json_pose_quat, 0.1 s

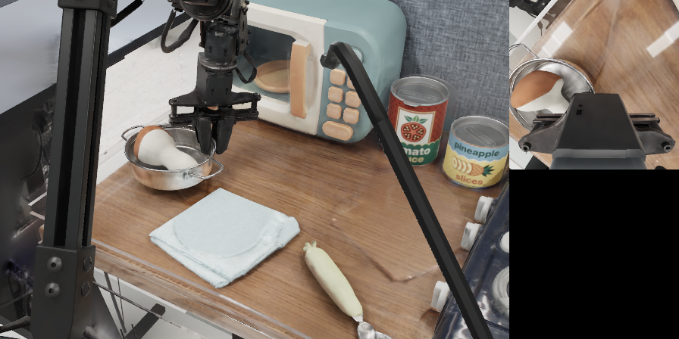R 363 158 41, -8 6 -100, 76 -65 -10, 6. Camera -133 -217 444, 69 44 -58, 54 -84 0
{"arm": {"position": [0.363, 0.158, 0.041], "rotation": [0.044, -0.907, -0.419, 0.021], "gripper": 0.006}}

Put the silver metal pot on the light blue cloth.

{"arm": {"position": [0.365, 0.159, 0.047], "rotation": [0.042, -0.908, -0.416, 0.011], "gripper": 0.000}}
